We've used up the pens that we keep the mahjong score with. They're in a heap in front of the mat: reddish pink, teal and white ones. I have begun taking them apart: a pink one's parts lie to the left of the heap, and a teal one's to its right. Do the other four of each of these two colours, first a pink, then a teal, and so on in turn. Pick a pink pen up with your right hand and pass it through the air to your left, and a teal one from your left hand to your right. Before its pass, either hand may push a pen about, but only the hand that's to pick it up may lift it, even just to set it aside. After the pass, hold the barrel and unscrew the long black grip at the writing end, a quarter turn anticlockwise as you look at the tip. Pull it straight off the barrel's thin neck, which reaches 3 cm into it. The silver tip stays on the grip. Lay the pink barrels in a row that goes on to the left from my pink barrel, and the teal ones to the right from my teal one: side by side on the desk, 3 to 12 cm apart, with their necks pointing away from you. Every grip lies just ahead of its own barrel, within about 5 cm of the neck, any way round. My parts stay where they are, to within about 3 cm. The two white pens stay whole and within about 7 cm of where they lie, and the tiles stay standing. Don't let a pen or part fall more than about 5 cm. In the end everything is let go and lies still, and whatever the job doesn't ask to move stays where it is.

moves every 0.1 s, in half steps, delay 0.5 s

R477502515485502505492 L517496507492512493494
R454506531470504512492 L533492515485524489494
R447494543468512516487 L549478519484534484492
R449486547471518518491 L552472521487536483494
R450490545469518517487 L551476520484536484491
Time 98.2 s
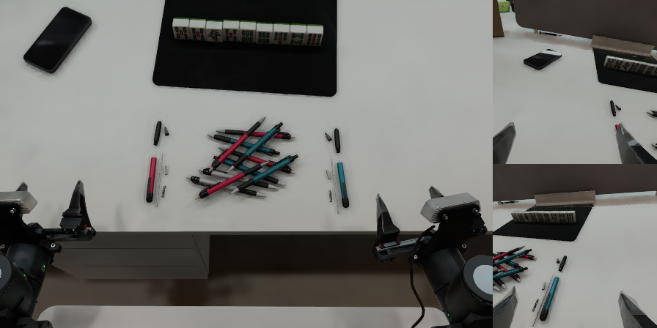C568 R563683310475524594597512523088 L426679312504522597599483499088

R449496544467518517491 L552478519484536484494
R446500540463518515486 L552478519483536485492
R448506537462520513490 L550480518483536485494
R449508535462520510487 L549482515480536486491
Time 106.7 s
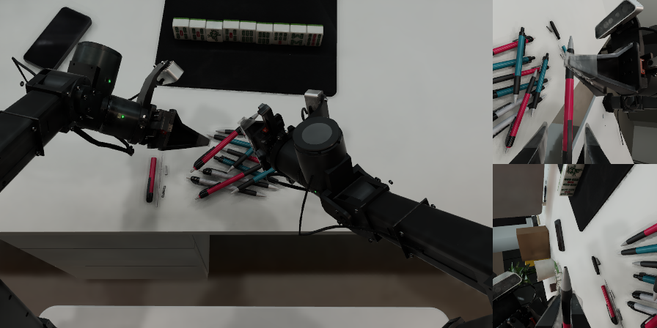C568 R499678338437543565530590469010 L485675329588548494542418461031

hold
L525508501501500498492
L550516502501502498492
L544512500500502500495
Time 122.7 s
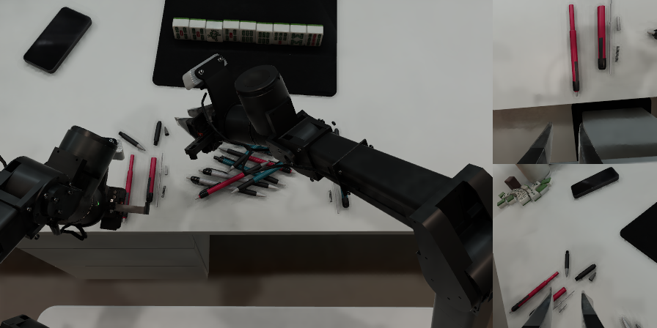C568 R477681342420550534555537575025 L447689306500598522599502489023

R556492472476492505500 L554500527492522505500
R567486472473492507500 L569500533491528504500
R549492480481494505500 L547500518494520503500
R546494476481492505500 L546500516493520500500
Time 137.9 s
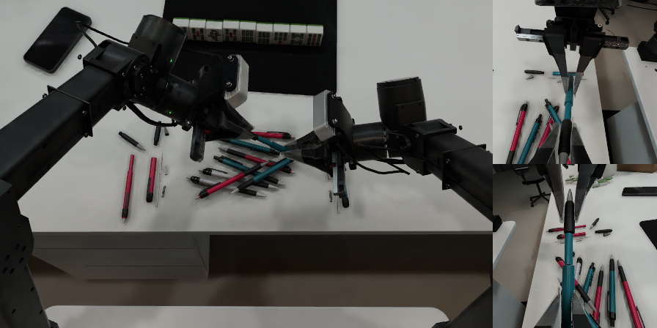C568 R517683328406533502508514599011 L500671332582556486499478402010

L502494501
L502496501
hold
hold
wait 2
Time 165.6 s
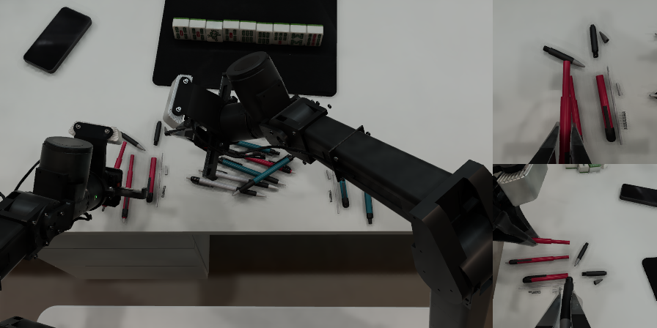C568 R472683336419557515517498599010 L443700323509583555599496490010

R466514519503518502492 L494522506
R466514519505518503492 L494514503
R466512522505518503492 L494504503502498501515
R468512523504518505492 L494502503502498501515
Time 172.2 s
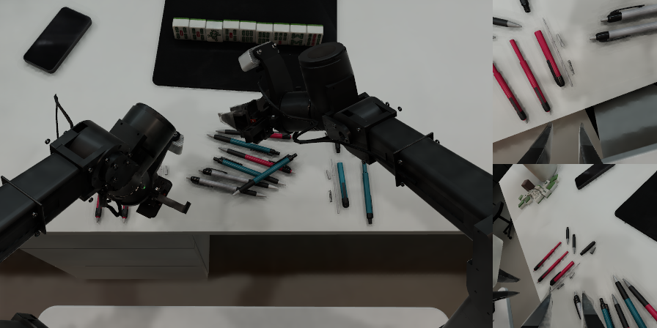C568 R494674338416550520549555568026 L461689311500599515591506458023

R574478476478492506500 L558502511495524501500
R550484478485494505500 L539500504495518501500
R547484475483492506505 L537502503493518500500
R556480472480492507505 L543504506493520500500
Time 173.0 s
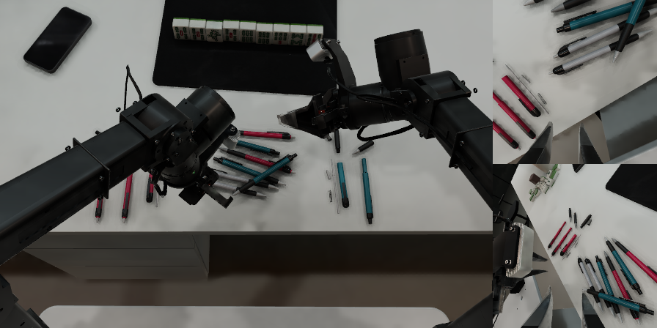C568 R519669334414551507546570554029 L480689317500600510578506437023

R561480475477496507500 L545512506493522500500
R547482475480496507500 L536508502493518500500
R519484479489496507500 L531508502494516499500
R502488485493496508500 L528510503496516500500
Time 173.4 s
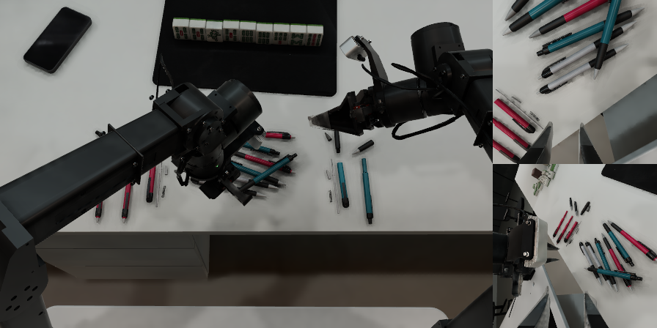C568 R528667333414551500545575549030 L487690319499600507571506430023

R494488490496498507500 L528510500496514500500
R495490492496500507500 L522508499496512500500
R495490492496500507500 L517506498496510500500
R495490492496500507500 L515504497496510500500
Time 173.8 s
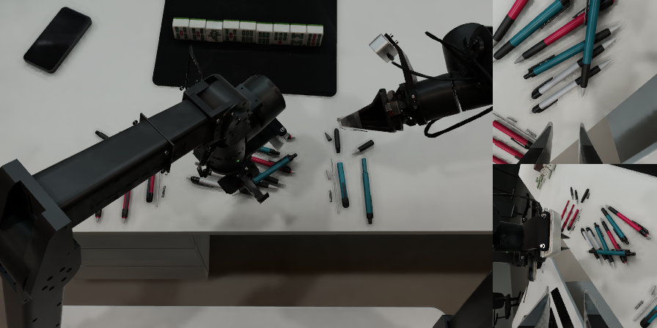C568 R539665331414550495544580541030 L494692321500600505564504423023

R497492494495500504500 L515504497496510500500
R498496496 L515504497496508500500
L514504496496508500500
L509502496497506498500
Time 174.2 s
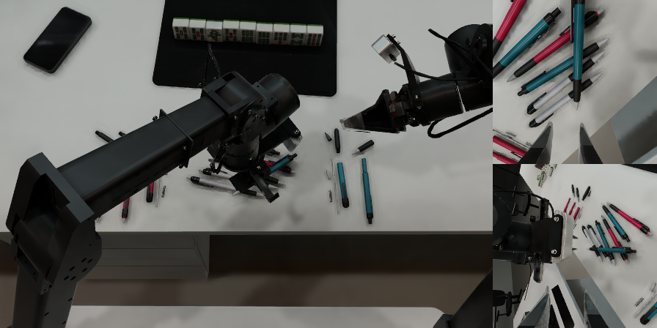C568 R539665331413550495543580542030 L498694323499600503558503419023

L504500493
L503500495
L503500495
L503500495
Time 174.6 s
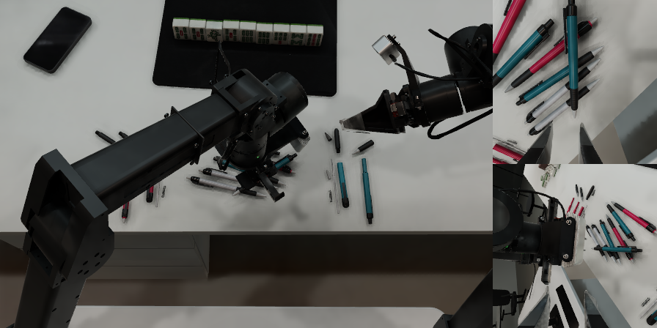C568 R538664330413548494542581541030 L501695323499600502555503417023

L503500495
L502500497
hold
hold
hold
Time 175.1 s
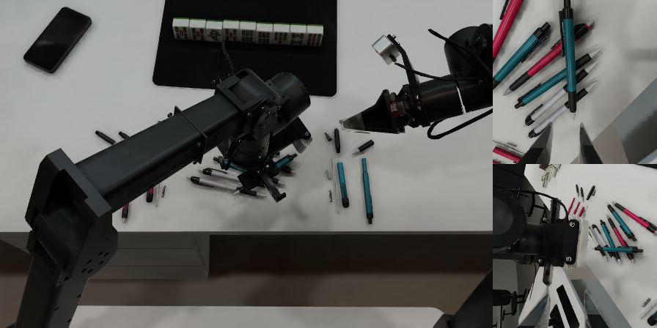C568 R538664330412548494542581541030 L502695323499600502554502416023

L501520498500496500500
L503544499500490500500
L504552500500490500500
L505552503500490500500
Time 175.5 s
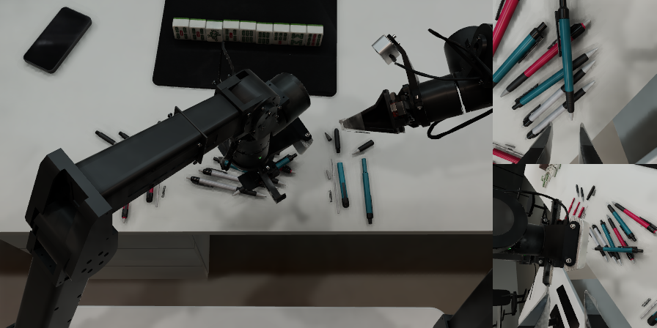C568 R538664330412548494542581541030 L502695323500600501554501416023

L502546504500494500500
L502540504
L501530503
L501522503
L501512503500498500477
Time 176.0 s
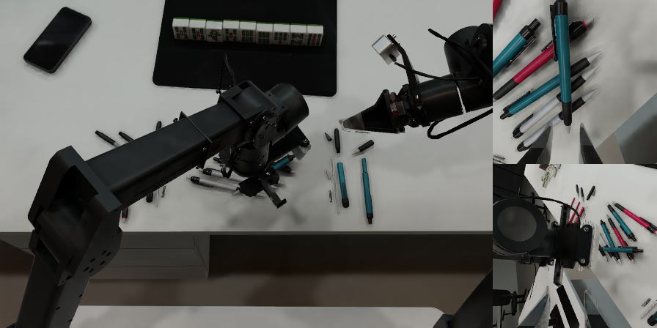C568 R538664330412548494542581540030 L502703322500600501557501418023

L499508502500498500477
L497504501500496500489
L497504501500496500491
L497504501499498502491
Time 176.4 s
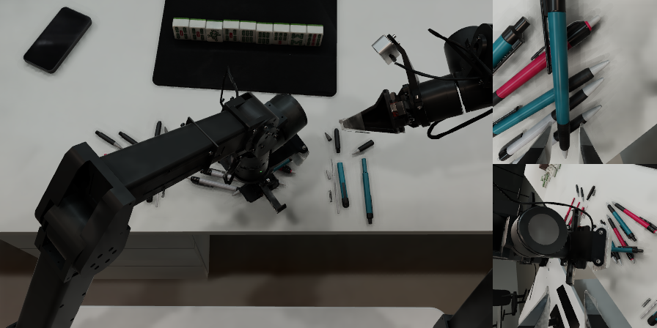C568 R538664330412548494542581540030 L502709322500600501557501418023

L497504501499498502491
L497484501
L497466501
L498458499
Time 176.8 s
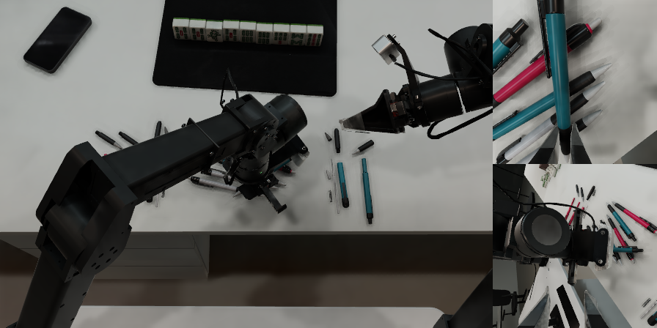C568 R538664330412548494542581540030 L502709323500600501557501418010

L498456499
L498470499501546498491
L500482500503594499491
L500492500502626501491
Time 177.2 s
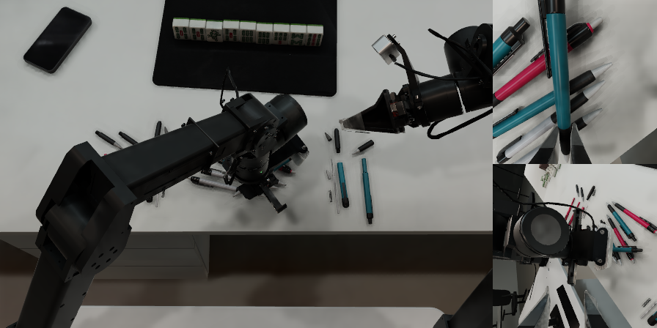C568 R538664330412548494542581540030 L502707322499600501558501418010

L500494500502634501491
L501482505514596492491
L504470509525556482491
R489506498 L509460517531530474491
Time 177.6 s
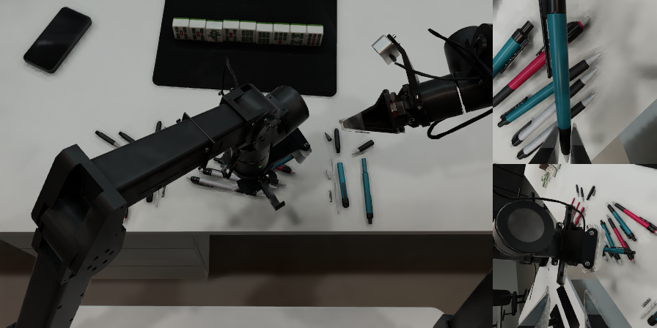C568 R538664330412548494542581540030 L502703322500600500537501407010

R478510498 L511458520533524471491
R473514498 L508462521534522474491
R472510500 L510460522534522474491
R472510500 L512460523537522473491
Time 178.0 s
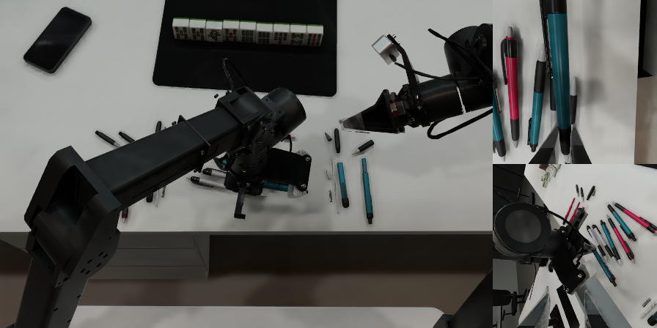C568 R538664330412548494542581540030 L501701322504600504478505403010

R471510502 L512460523539520474491
R471510502 L514458524539520474491
R471512502 L514456524539520474491
R472510500 L513458526540518475491
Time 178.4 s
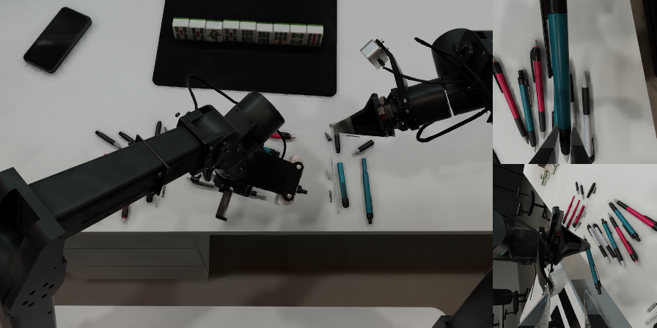C568 R533667329413548492542582539030 L501695324524594523467530411010

R474510501 L514458527542518476491
R473510503 L513458529543518479491
R471510502 L512456530544516477491
R474510501503500502500 L512458530541514478491
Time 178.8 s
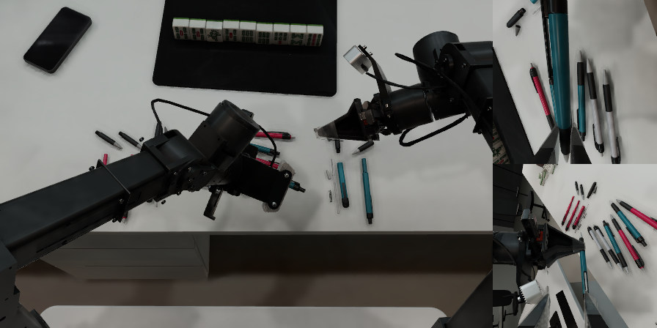C568 R528670329413548492542582539030 L502690327540583539463553424010

R477508503 L513460526536512482491
R484506504 L510462522532510484491
R489502503 L510470515522508490491
R492504502 L507472516519506491491
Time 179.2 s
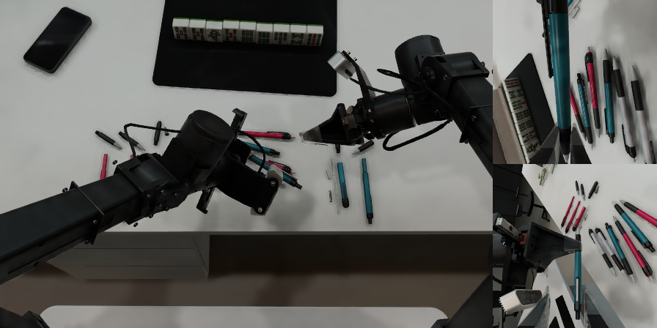C568 R523672328413548492542582539030 L502686330551569551464571439010

R490504501 L507472516520506489491
R487504502 L506474517524506486491
R486506504 L508472518526506487491
R492504502 L508476514519504491491
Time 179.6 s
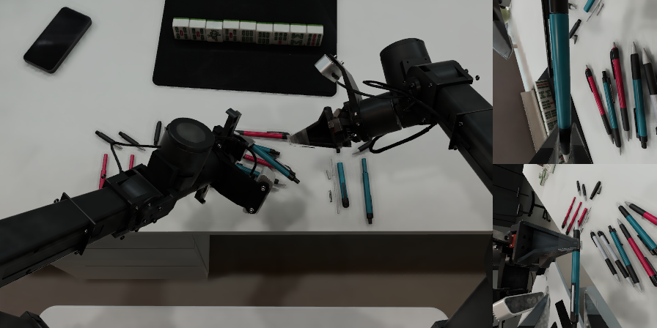C568 R520674328412548492541582539030 L502683333559557558466582454010

R498502503 L507480509510504494491
R502500504 L507486504506502497491
R502500504 L505490503
R502500504 L505488503
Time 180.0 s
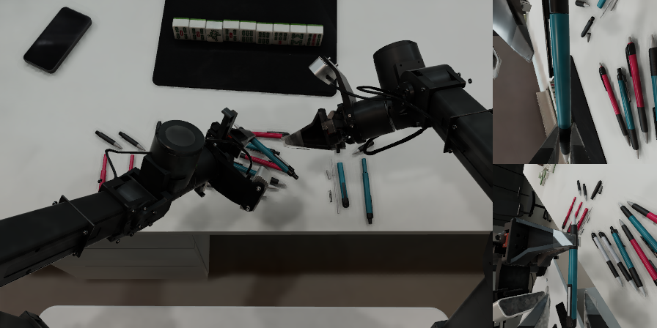C568 R517675328412547492541583539030 L503681336564546562470589466010

R502500504 L504488505
R502500504 L502492504
L503494502
L502496501
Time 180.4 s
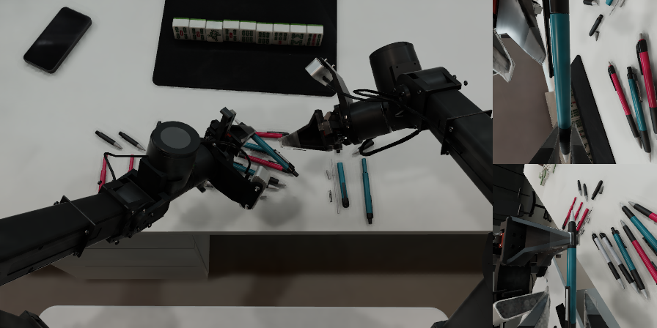C568 R517675328412547492541583539030 L503680336565544562470590468010

hold
hold
hold
R476510497500500500494
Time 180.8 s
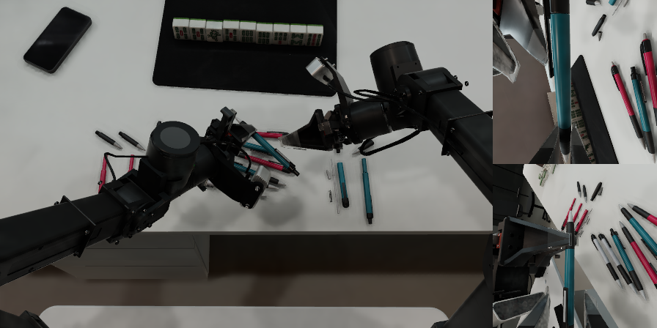C568 R517675328412548493541582540030 L503679336565543563471590469010

R455520494497500501494
R461516496
R478510501498502499494
R486510501498502499495
R492508502498502499477
R493504500498500499480
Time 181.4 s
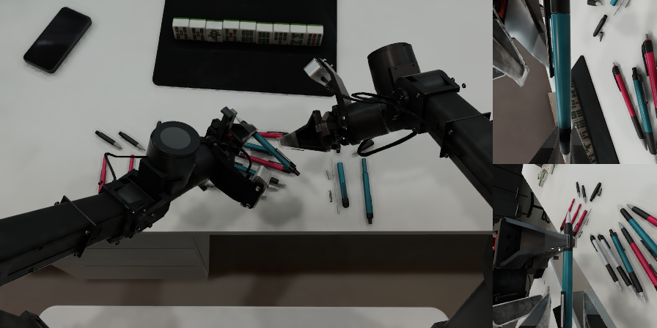C568 R513677327412548492541582540026 L503679336565543563471591469010

R496502500499498502490
R496502500499498502491
R496502500497500501491
L500500500498500499514
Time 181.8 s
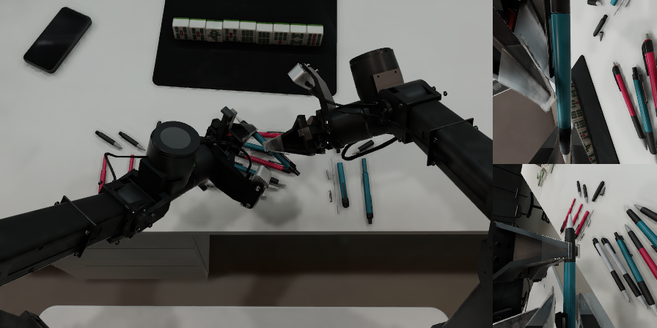C568 R510678327413548493542582539011 L503679336565542563471591469010

L502500501498502499513
L503498499500502500510
hold
hold
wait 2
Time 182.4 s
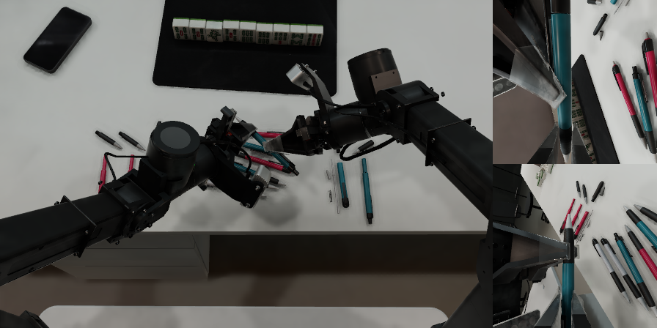C568 R510679327413548493542582539011 L503678337565542563471591469020

R504500500514494504491 L502500497503514499512
R508502502526490506491 L505500496504528500512
R510504499535488507491 L506496497506538501507
R510502499540486507491 L509494496508540502500
R509498501542486508491 L511496490506542506500
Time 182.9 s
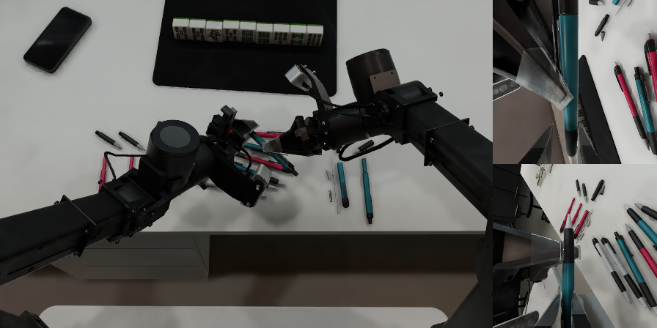C568 R510679327413548493542582539011 L504678336566542562470591470024

R509500501542486508491 L510500487505542508500
R510500499542484508491 L507502488504542509500
R510500499542484508491 L506504485501540510500
R508500498542484508491 L506504482498538511500
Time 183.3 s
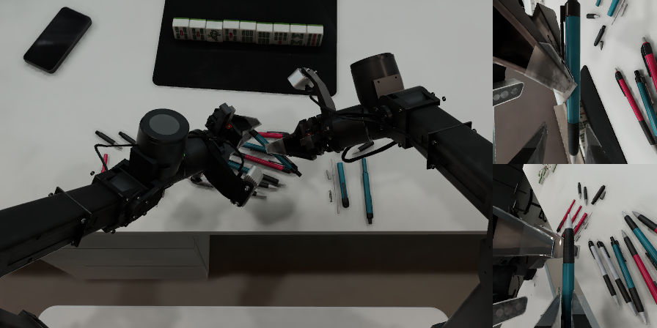C568 R512680328412547496536574557011 L505677336578540548465592480033

R508500498542484511491 L506504482497538512500
R508498498542484511491 L506504482496538514500
R511500497542486508491 L505504480494536515500
R509500496542486508491 L504506477492536514500
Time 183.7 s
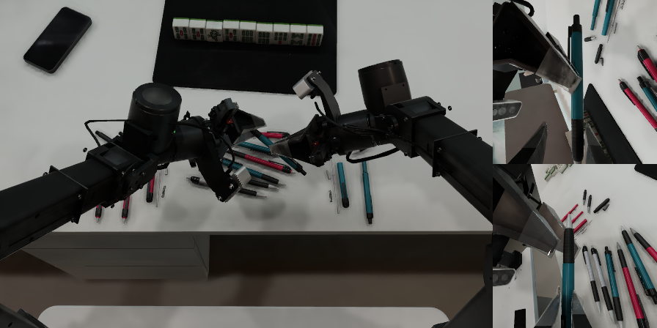C568 R513681328410544499529561574011 L506676336585542531458590491033

R509500496542486508491 L503506476492534514500
R508500498542484508491 L504508474489534515500
R510500499542484508491 L502506473488532516500
R506500497526490506491 L500508477489522510500
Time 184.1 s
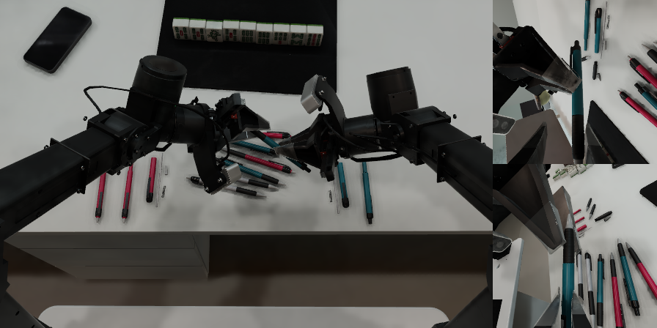C568 R515682328408539502520542588011 L508675334586549511451587501033

R503502495512494503491 L498506480492510505500
R500500496 L499504486496504500500
R500500496 L499502490
R500500496 L499500490
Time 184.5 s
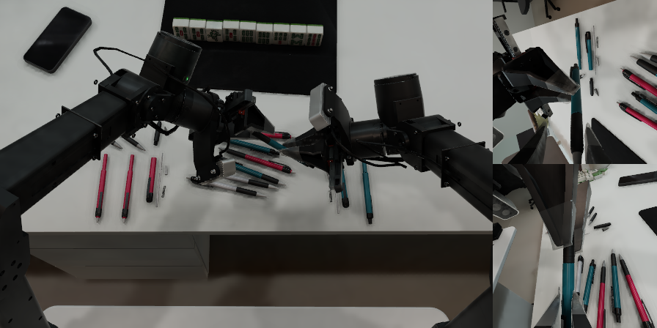C568 R517682329406535503510519598011 L509675332582557492444582509033

R500500496 L500498493
L500498493
L499500495
hold
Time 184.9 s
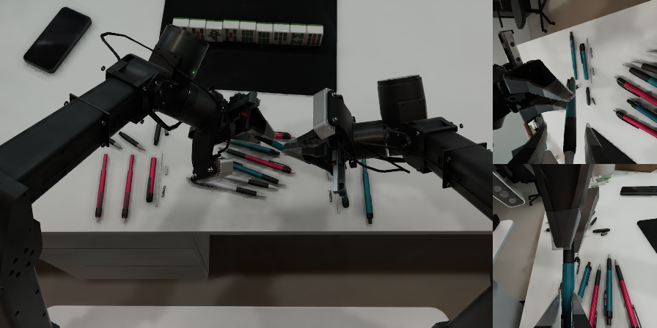C568 R517683328406534503508514599011 L509676331580558488443581509033

hold
hold
hold
hold
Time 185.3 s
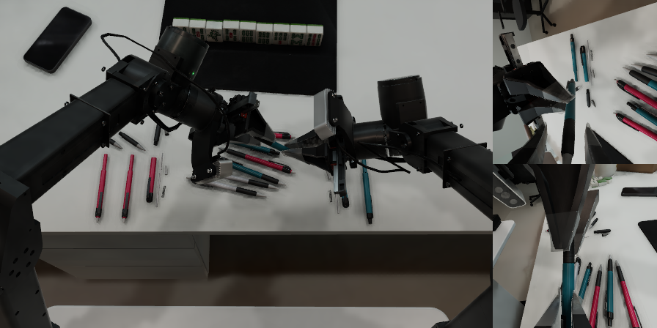C568 R517683328406534503508514599011 L509676330581558487443582509033

hold
L496500500499500502482
L491500499499500502482
L492500502501500503474
L495498504502500501483
L498498503502500501490
L498498503500500500490
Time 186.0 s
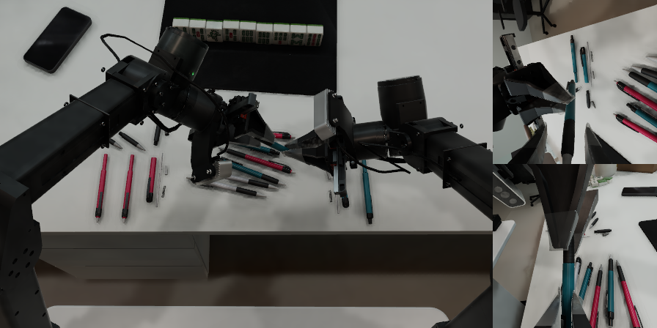C568 R517683328406534502508514599011 L509676329580558486443582509026

L498498503500498500490
L498498503464472506490
L498500503426446512490
L499500502400428516490
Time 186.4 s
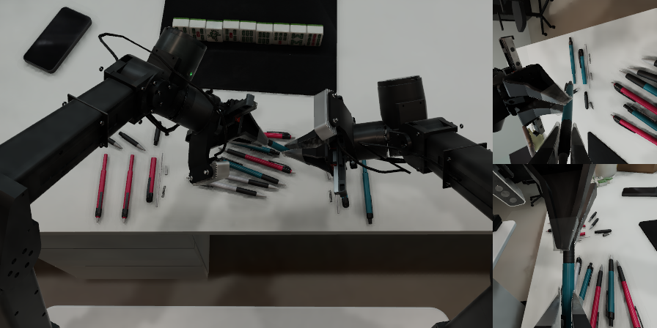C568 R517683328406533502507514599011 L508676329580558486442581508010

L501500503392422518490
L501500503392422518490
L498500503392422518490
L498500503392422518490
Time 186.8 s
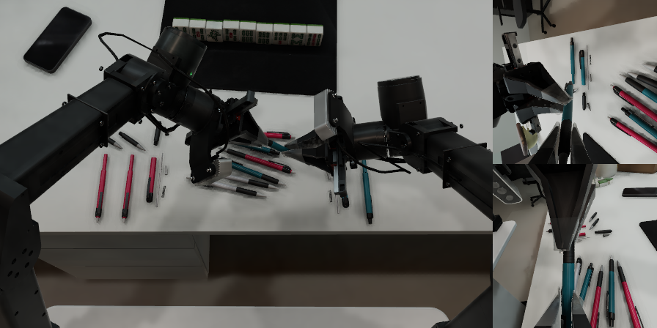C568 R517683328406533502507514599011 L508676329580558486440576476010

L498500503391422519490
L486492504428448511490
L475484506466476506491
L461474507490494501491
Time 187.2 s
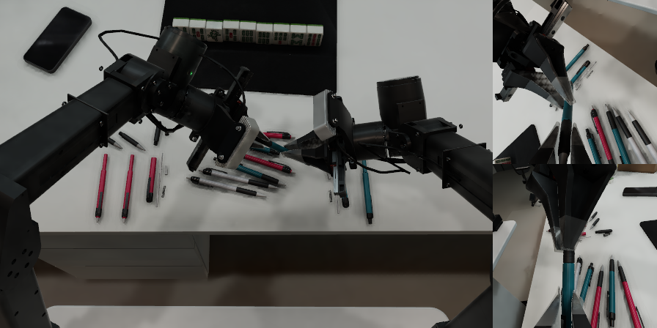C568 R517683328406533502507514599011 L508676329580558486457540419010

L452468507
L467478504
L488490500
L502498497
